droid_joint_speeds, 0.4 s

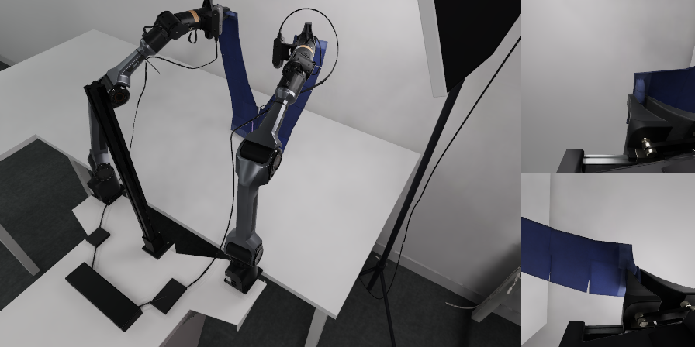R joints 5 102 -124 29 37 -114, 524 -167 488, 91 38 -16, 15 5 99, 13. L joints -25 106 -133 24 40 70, 515 133 505, 98 -16 -12, -11 4 -99, 12. Camera -423 -622 1002, 58 37 -73, 55 -83 1

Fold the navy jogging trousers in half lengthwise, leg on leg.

[0.02, 0.29, -0.27, 0.04, -0.21, -0.04, 1.00, 0.12, 0.20, -0.01, 0.09, -0.51, -0.14, 1.00]
